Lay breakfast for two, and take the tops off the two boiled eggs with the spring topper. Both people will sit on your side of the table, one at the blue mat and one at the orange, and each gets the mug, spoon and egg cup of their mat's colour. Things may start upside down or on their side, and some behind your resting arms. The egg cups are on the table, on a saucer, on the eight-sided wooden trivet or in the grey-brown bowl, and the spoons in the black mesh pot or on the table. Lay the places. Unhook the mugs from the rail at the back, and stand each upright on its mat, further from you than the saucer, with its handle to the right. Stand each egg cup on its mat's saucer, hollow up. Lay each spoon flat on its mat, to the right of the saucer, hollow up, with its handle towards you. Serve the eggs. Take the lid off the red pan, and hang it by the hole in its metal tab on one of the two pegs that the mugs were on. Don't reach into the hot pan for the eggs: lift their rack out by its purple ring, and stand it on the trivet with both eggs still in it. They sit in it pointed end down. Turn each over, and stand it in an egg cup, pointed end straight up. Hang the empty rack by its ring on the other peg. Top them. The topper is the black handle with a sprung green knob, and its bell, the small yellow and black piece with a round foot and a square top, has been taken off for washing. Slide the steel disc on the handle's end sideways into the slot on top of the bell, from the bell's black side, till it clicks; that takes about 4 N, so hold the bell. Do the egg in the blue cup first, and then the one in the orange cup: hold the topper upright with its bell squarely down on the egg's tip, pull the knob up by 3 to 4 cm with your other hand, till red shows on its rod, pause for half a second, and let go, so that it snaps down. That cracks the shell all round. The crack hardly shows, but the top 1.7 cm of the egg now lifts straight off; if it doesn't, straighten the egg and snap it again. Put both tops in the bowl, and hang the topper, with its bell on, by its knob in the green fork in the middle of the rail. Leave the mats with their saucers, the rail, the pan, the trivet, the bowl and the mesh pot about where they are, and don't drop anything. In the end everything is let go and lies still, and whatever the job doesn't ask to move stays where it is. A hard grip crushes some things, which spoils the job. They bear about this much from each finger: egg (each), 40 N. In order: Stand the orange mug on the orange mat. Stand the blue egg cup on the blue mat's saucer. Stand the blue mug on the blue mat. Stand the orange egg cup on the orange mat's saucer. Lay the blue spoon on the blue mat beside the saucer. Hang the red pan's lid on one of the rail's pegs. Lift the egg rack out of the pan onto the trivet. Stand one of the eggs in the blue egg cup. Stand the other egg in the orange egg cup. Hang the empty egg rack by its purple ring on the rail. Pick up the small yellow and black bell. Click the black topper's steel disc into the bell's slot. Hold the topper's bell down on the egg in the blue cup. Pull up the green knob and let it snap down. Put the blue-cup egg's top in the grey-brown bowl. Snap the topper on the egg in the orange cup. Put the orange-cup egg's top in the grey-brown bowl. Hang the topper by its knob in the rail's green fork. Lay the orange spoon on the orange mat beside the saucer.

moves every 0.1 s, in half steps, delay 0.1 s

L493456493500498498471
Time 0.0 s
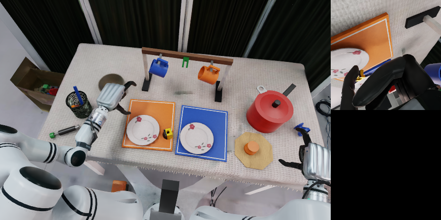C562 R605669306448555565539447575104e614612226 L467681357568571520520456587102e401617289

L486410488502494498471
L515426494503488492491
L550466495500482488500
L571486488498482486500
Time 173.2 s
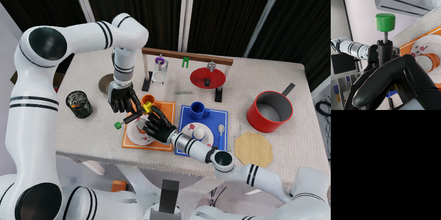C562 R488663338474441577446575540043e589638264 L478663331564557448451582530019e446570317

L508484501
L508484501
L506490501
L504494501
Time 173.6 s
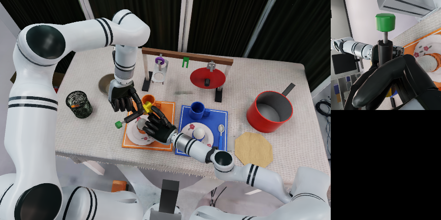C562 R488663338474441577446575540043e589638264 L479661331564557448451582530019e446569316

L502496502
L502498502
L502498502
L503498504
L502498502
hold
R502502500500500500525
R502502500500500500525
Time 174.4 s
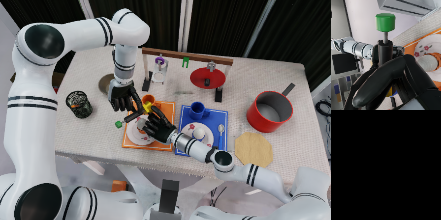C562 R488663338474441576446574540043e589638264 L479660331564557448451582530019e446568316

R500502500500500500521
R500500500500500500507 L496502501
R502500502500500500505 L496502501
L496502499
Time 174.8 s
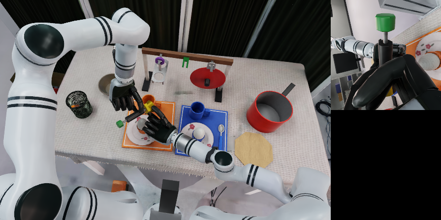C562 R487663337474441576446574539055e589639264 L480660332565556449452582530019e446568316

hold
R509518479
R516536455
R509528462
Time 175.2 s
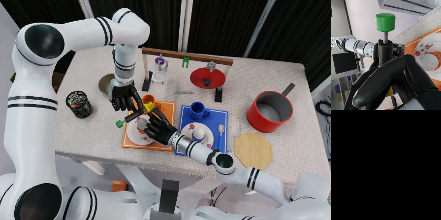C562 R489666335474441576447574540056e589640261 L480660331564557449452582530019e446568316

R502508486 L525502509503490490490
R500498498 L551502517503480479490
R527496492503494495485 L557500518505478475490
R557496488505486489485 L551500517505480479490
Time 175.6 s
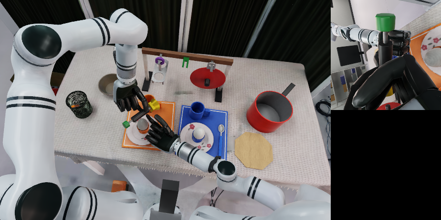C562 R491668331473441576446575539056e590642254 L486661333573552455456586527019e444569316

R567498491504486487493 L542500514504486483490
R565496489504486487500 L542500514504486483490
R567494485504484487500 L545502516504482481490
R565496489504486487500e532472471 L542500512504484481490
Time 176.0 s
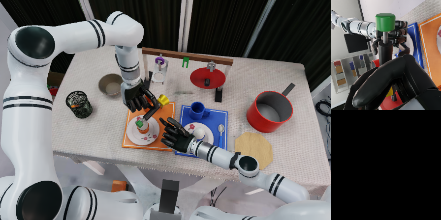C562 R503668328460442570449578536047e600634252 L494661337584543466464590525019e441570316

R535496493503494494500e513492478 L545500516504484481490
R509500495 L545498516504484481490
L540500515504486483490
L523500507501492490490
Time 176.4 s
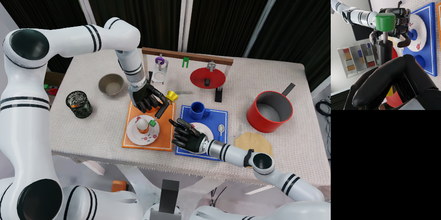C562 R510667328454442567452580536047e603631249 L503661340592533477472593524019e438572317

L519500505501494492490
L521500507503492492490
L523498507503492492490
L519498505501494494490
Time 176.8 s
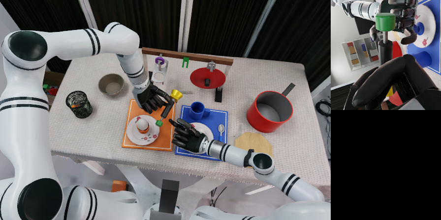C562 R510667327454442568451580536047e603631249 L507662341594528483476594524019e437573317

L515498506501494494490
L515500506501494494490
L515500506501494494490
L515500506501496494490
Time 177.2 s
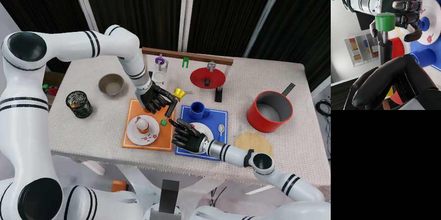C562 R510667327455442568451580536047e603631249 L510662342596525487479595523019e437574317

L508500503
L504498501
hold
hold
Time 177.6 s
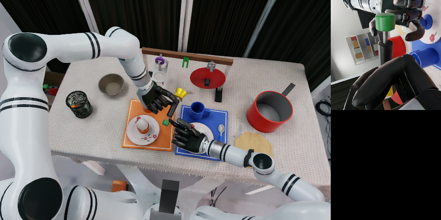C562 R510667327455442568451580536047e603631250 L511662342597523488480595523019e436575317

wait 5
R490488514498498502500
R479476527
R480476529
R485480522
R491490511500500502460
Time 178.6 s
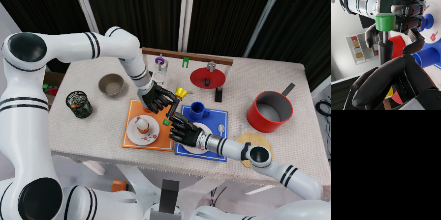C562 R507664332455442568450580535047e604629256 L511662342597523488480595523019e436575317

R497496505500500502460
R500500502498500500484
R500500502500500500484
R500500502500502500484
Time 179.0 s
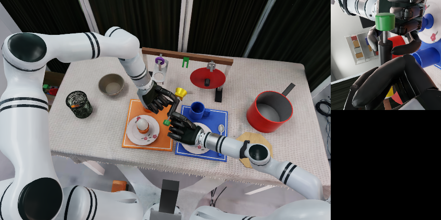C562 R506663332455442568450579534021e604629257 L511661342597523488481595523019e436575317

hold
hold
hold
hold
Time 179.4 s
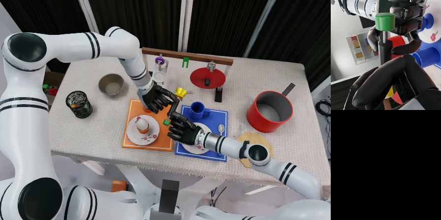C562 R506663333455442568450579534021e604629257 L511661342597523488481595524019e436575317

L500500500500500500530
L500500500500500500530
L500500500500500500520
L500500500500500500506
hold
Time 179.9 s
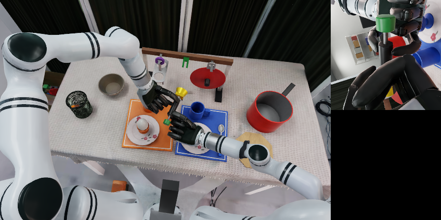C562 R506663333456442568450579535021e604629257 L511661342597523488481595524038e436574317

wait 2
L470492504
L442484506
L451488509
L470468504510510501500
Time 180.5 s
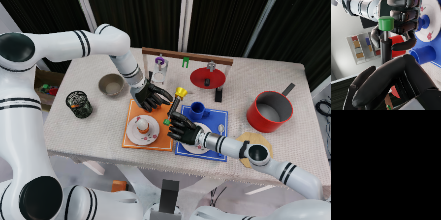C562 R506663333455442568450579535021e604629257 L504660343597523488481595524038e431573315

L476448501518524502500
L484456504525528503500
L502478500525528503500
L512488496525528503500
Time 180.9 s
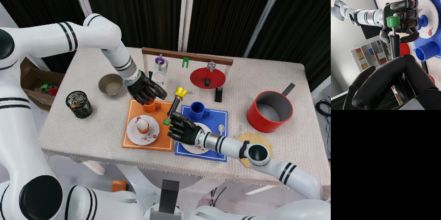C562 R506663333455442568450579535021e604629257 L501652343593526476484591538038e428568313

L514488500525528503500
L514488500525530503500
L516490500525530503500
L516490498527530502500
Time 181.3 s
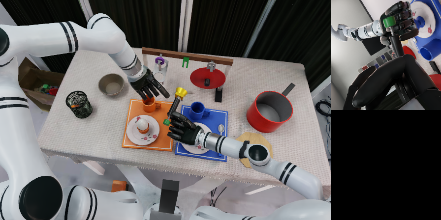C562 R506663333455442568450579535021e604629257 L503650342586534462492583556038e428565312

L516490498527530502500
L516488498525530503500
L516488498525530503500
L516490498525530503500
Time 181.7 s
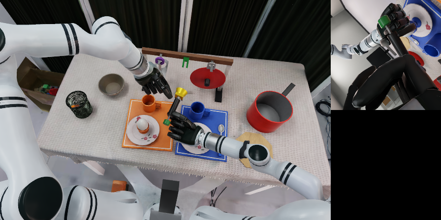C562 R506663333455442568450579535021e604629257 L506648342576543451504571570038e429563311

L514490498525530503500
L516490498525530503500
L516488498525530503500
R510496499485500508490 L516488498527530502500
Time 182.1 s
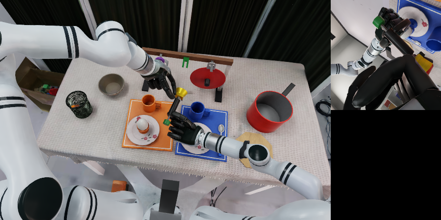C562 R506663333455442568450579535021e604628257 L509647341564554445519559579038e430561310

R520494495472500516490 L516490498527530502500
R524492499468502516490 L516490496525530503500
R526494498466502517490 L514490496525530503500
R526492498466502519490 L514490498525530503500
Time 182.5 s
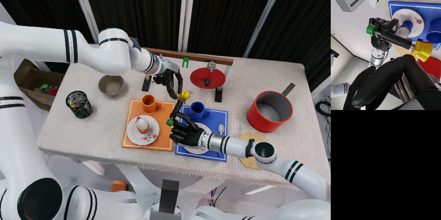C562 R509662332461453579442579519021e606626257 L512645340550565443535545582038e430559309

R526492498466502519490 L516490498525532503500
R526494498466502517490 L518490496525530503500
R526492498466502517490 L518488496524530501500
R524490499466502519490e505496491 L516488496525530503500
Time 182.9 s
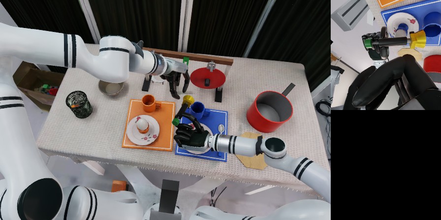C562 R514661330466469589433574500021e608622257 L514643340537576446552532579038e430558309

R526492498466502519490e505500489 L514490498525530503500
R524492497468502518490 L516490496525530503500
R524490497468502518490 L516490496524530501500
R526490498468502518490 L514490496525530503500
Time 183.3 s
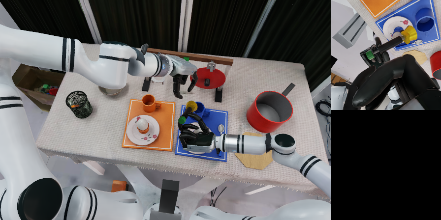C562 R519660329470489595423562483021e609621256 L517641339524585454567520571038e429558309

R526492498466502519490 L514492496525530503500
R524490499466502519490 L516490496523530503500
R524490499466502519490 L516492496523530503500
R524490497466502519490 L515492494523530503500
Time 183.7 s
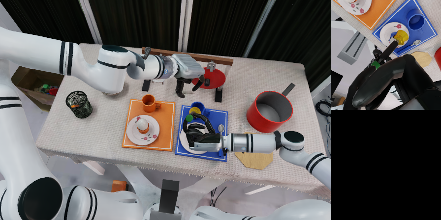C562 R524659328472509595416546471021e610619257 L520639339513593465581510558038e428559309

R524490497466502517490 L515492494525530503500
R524492495466502517490e497508492 L515492494525530503500
R526492496468502518490e495516491 L515492494523532503500
R524492497470502518490 L515494492522530501500
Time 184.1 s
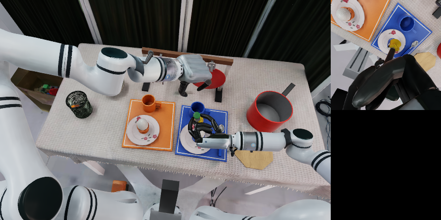C562 R528658327470530591411527462020e611618257 L523637338505598480592504540039e428560309

R520492499472502518490 L512494496520526501500
R512492500482502513490 L509498495512518502500
R510500499485502508490e491520491 L508504497510514501500
R510504499485502508490e489526491 L506510499510512501500
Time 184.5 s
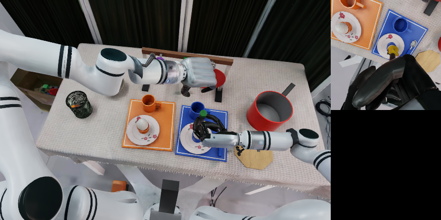C562 R532657327468542585409511460020e610619257 L525636337501600492597501525039e427561309

R512508500487502510490 L508516497510514501500
R512508498487502510490 L509514495510514501500
R508502501489500508490 L507512495508510501500
R502500500495500505490 L504506497504506499500
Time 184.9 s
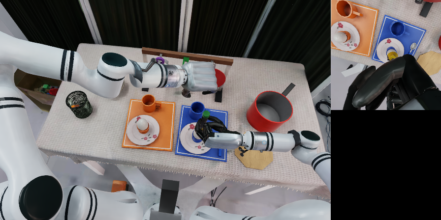C562 R534659326466549580408502460020e608623256 L526639337500600499599500517039e426564311

Re495510495
hold
R502496502
R502498502
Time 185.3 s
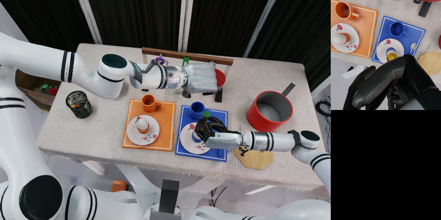C562 R534659326465550580409501460020e607624257 L526639337500600500599500515039e426566311

hold
hold
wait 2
R501508504 L515512480
R501518504498500498490 L531526459
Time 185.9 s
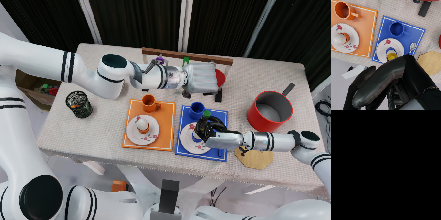C562 R535660326465549580408500460020e607624257 L527640337501600501599499515039e427567312

R498518502 L535534447
R498516500 L532532455498500502500
R498516498 L526532466
R496516499 L519534473
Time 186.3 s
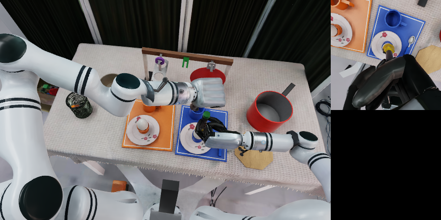C562 R535663327466550579408500460020e606625258 L533646328500600500599500515039e432575316

R496510499 L508536487
R498504498e494510497 L501536494
Re495508495 L498530498
L498526500
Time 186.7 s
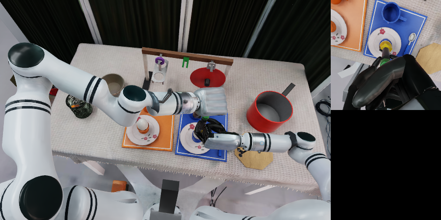C562 R534664327466551579408500460020e605627258 L535652326500600500599500515039e435582318

L500514500500500500460
L498506500500500500460
L500502500500500500483
L500502500500500500483
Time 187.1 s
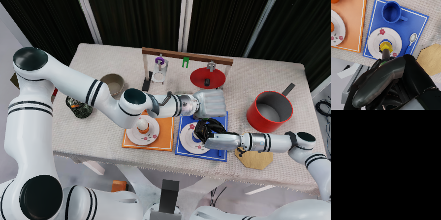C562 R534664327466550579408500460021e604627258 L535655326500600500599500515021e435585318

L500500500500500500483
R500502500 L500486498
R500504500 L500474498
R500504500 L500472500
L500484500
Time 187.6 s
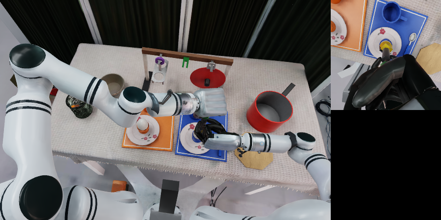C562 R534665327465550579408500460021e604627258 L535652326500600500599500515021e435582318

R500504502 L500486500
R500506502 L500484500
R502506502 L500482502
R502506500 L502482500
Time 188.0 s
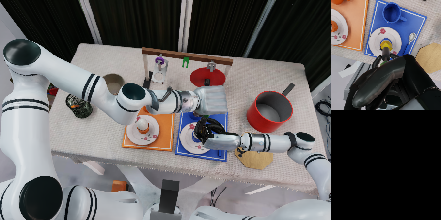C562 R534665327465550579409500460021e604628258 L534650326500600500599500515021e435579317

R502508500 L502482500
R502510500 L502482500
R502508502 L502486500
R502508502 L502492502
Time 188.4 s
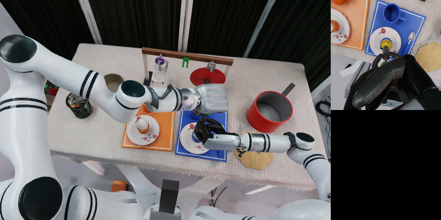C562 R534665327465549579409500459021e604628258 L534647326499600500599501515021e435576317

R504508501 L502494502
R504508499 L502494500
R502508500 L502496500
R502508500 L502496500
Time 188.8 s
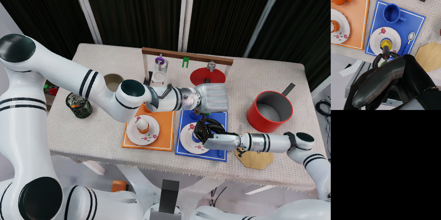C562 R534665327465549579409500459020e604628258 L534647326500600500599500515021e435575317

R502508500 L502496500
R502508500
R502508500
R502508500
R502508500
R502508500 L500498500500500500528
R502508500 L500498500500500500528
R502508500 L500500500500500500519
R502508500 L496508501498500502505
R502508500 L496508501
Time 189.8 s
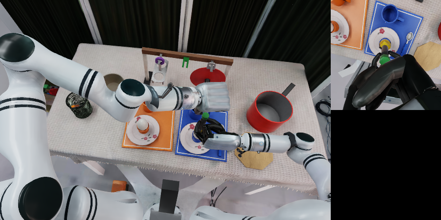C562 R534665327465549579408500460020e604628258 L535645326500600500599500515038e435575316

R502506500 L498504500
R502506500
R502492500 L498486500
R502476500 L498470500
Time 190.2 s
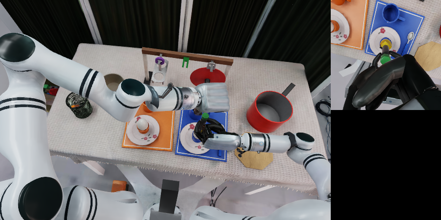C562 R534665327465550579408500460020e604627258 L535646326500600500599500515038e435574316

R502460500 L502462500
R500452502 L502462498
R500468502 L500506500495488497511
R500484502 L498552502489476495511
